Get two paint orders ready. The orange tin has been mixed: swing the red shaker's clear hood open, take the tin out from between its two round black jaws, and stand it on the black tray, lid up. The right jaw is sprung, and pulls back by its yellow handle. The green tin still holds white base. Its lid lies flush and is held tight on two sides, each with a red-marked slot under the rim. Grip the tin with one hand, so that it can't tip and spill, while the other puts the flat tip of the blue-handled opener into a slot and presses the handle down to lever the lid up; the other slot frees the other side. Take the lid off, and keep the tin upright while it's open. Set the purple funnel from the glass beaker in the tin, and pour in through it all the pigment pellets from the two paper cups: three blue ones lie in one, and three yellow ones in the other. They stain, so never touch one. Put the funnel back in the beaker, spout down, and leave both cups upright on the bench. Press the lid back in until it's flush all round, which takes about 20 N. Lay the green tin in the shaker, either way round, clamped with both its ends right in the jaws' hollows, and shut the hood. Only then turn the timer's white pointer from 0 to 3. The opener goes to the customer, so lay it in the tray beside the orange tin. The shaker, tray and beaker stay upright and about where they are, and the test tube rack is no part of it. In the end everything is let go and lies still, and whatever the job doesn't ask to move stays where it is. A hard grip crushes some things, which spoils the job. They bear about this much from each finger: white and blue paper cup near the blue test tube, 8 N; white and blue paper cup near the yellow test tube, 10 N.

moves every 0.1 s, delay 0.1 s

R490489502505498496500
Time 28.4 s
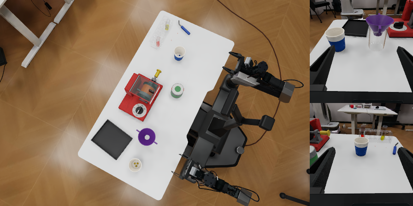C576 R608785386409495542542496591095 L533798238410503543543503590095

R479478504510496491500
R451463509517493486500
R428453513523490484500
R410467522524491484500
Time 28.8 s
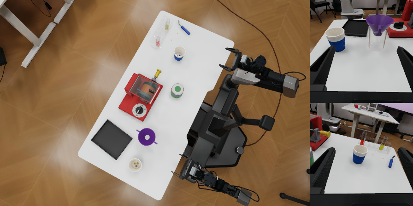C576 R597774388407497536535474590095 L533798238410503543543503590095

R396478518525486484500
R420499510520488489495
R445513498515489494495
R457525482517486497484
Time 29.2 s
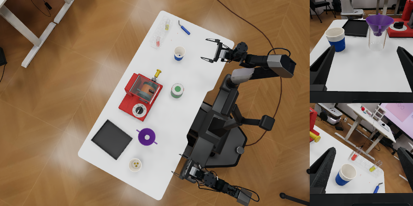C576 R566767393403502522517441579090 L533798238410503543543503590095

R456531470523482499487
R451539467525480498479
R450542467526479497485
R451540467528479497477
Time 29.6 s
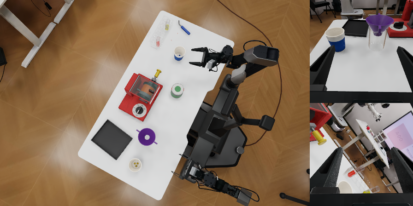C576 R551775382400496500503418558068 L533798238410503543543503590095

R451539467528480498484
R452535467524481500480
R451534467522483500487
R451533466519485501482
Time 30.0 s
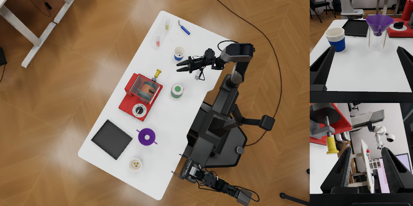C576 R530790369404503471492402516038 L533798238410503543543503590095

R451533465516485501488
R455528468512488500489
R458521472508492500494
R469511478504495500500
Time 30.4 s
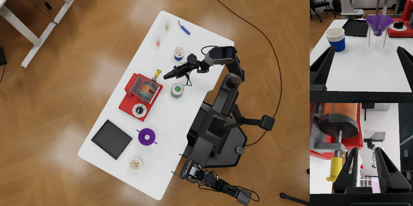C576 R513800359410508458493400497022 L533798238410503543543503590095

R479506484
R490503491
R496501494
R500503496
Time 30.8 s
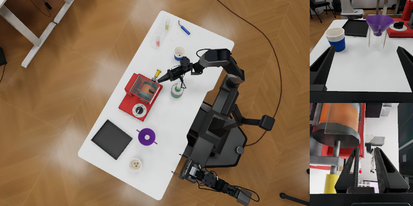C576 R508801356410508456493400496022 L533798238410503543543503590095

R500503496
R500503496
R500502497
R500502498
hold
